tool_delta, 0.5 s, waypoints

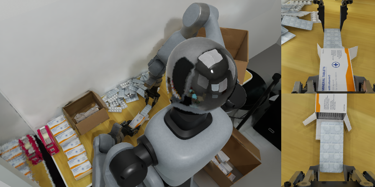R 53 1179 760, -13 97 -18, -83 0 56, 36. L -26 1189 645, 50 53 69, 81 0 -58, 52. Camera 1216, 0 81 59, 100 0 0

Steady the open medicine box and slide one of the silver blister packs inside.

R539497509501501500493 L500500500500500500496
